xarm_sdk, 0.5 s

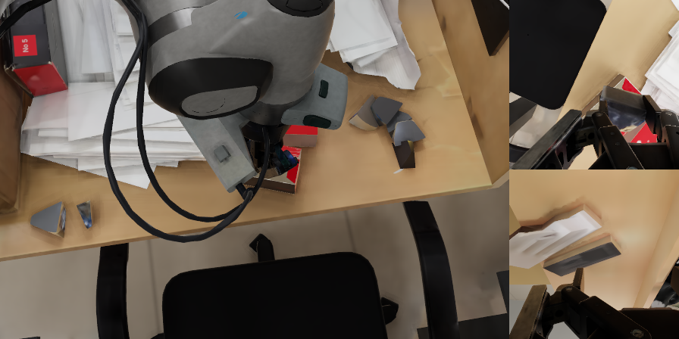R 353 -506 403, 51 -1 -86, -1 100 -2, 87. L 270 -5 134, -7 18 -98, 89 45 2, 40. Camera 6 -11 861, 32 0 -95, -13 -99 -5
right.set_servo_cartesian([353.3, -506.5, 403.0, -179.0, 30.5, -178.7])
right.set_gripper_position(844)
left.set_servo_cartesian([269.7, -5.4, 134.2, 179.0, -10.8, 116.8])
left.set_gripper_position(387)

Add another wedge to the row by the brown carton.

right.set_gripper_position(850)
left.set_servo_cartesian([269.0, 58.7, 139.2, 178.5, -8.8, 113.5])
left.set_gripper_position(0)
